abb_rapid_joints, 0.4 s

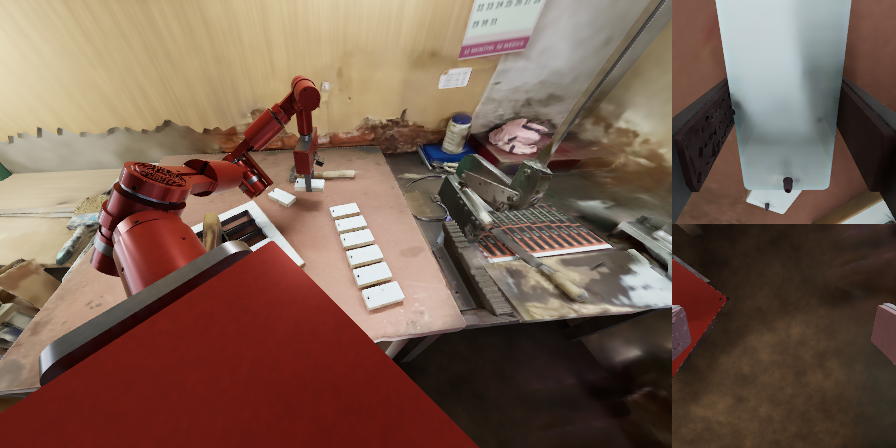R joints 165 -53 -104 -110 85 149 18, 369 -404 144, 22 4 -97, 61 -79 10, 94. L joints -135 -50 111 -97 -55 125 24, 472 554 85, 0 1 -100, -76 -65 0, 48. Torso joints 578. Base. Head 46 47. Camera 95 42 559, 48 48 -74, 71 -70 1
T_ROB_R: MoveAbsJ [165.4,-53.0,-104.1,-110.5,85.2,148.7,17.9], vmax, fine, tool0;
T_ROB_R: g_MoveTo 93.9;
T_ROB_L: MoveAbsJ [-135.5,-50.3,111.5,-97.3,-54.9,124.6,23.7], vmax, fine, tool0;
T_ROB_L: g_MoveTo 48.2;
Set_torso [577.9];
Set_base [0.0,0.0,0.0];
Set_head [45.7,47.0];

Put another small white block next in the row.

T_ROB_L: MoveAbsJ [-143.3,-64.9,119.0,-79.6,-43.6,118.6,6.0], vmax, fine, tool0;
T_ROB_L: g_MoveTo 6.2;
Set_base [0.0,0.0,-0.1];
